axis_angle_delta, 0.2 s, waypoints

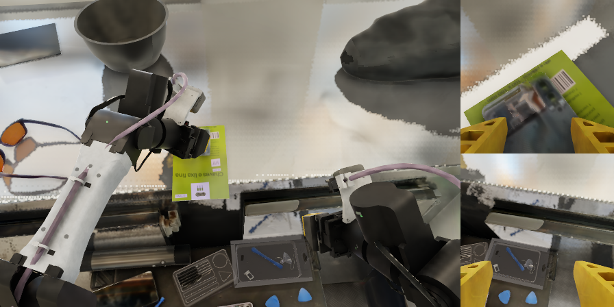R 282 -162 298, 71 21 -67, 24 -97 -5, 61. L 496 79 269, 52 -46 -72, -58 -81 9, 46. Camera 9 26 865, 59 -3 -81, -6 -100 0

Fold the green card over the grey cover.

right position: 0.0 3.3 -0.5; rotation: 0.06 -0.99 0.14 4.5; gripper: 5.4
left position: -0.2 0.0 3.5; rotation: -0.26 -0.57 -0.78 11.2; gripper: 3.9
